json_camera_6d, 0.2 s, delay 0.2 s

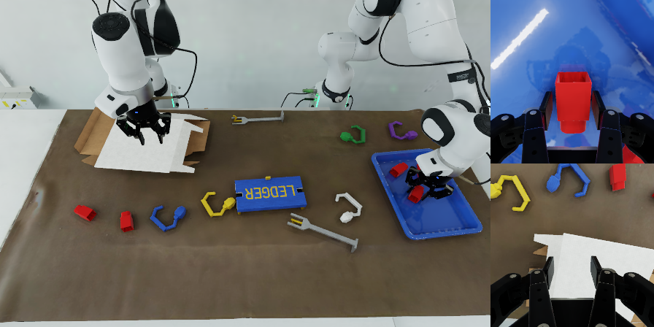R -268 -67 829, -3 58 81, -99 7 -9, 49. L 590 102 994, -3 58 82, -79 -52 34, 46. Camera 876, 2 -58 -82
{"right": {"position": [-0.268, -0.067, 0.829], "rotation": [0.111, 0.809, -0.577, -0.993, 0.073, -0.088], "gripper": 0.049}, "left": {"position": [0.590, 0.102, 0.994], "rotation": [-0.615, 0.635, -0.468, -0.788, -0.515, 0.337], "gripper": 0.046}}

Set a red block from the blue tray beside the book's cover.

{"right": {"position": [-0.268, -0.067, 0.829], "rotation": [0.111, 0.809, -0.578, -0.993, 0.073, -0.088], "gripper": 0.048}, "left": {"position": [0.589, 0.102, 0.993], "rotation": [-0.614, 0.634, -0.470, -0.789, -0.514, 0.337], "gripper": 0.000}}
